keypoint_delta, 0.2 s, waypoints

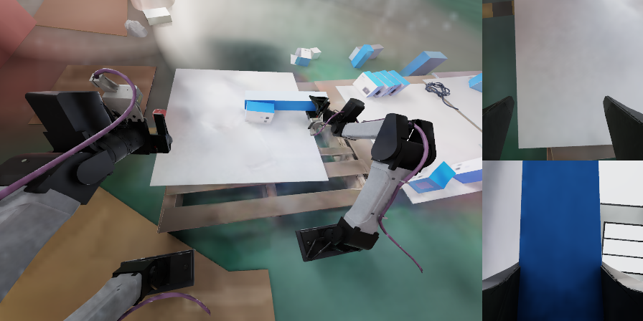R 373 475 541, -80 11 59, -10 -99 5, 55. L -240 370 233, 0 60 80, 100 0 0, 87. Camera 557, 7 91 41, 100 -7 0

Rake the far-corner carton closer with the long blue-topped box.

R502514457481457481489538477 L500500500505500500496500500
